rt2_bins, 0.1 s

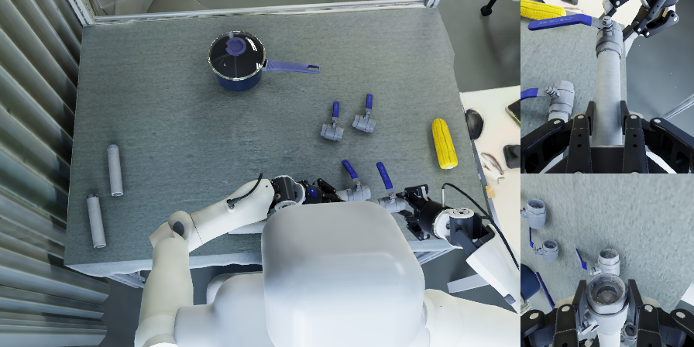R 291 -314 135, 52 29 -80, -82 -6 -56, 43. L 287 -172 124, -9 -79 -60, -97 -6 22, 33. Camera -6 54 1277, 33 -1 -94, -7 -100 -1

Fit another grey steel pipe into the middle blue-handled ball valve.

0 126 125 122 128 135 124 255 128 125 122 129 114 126 255
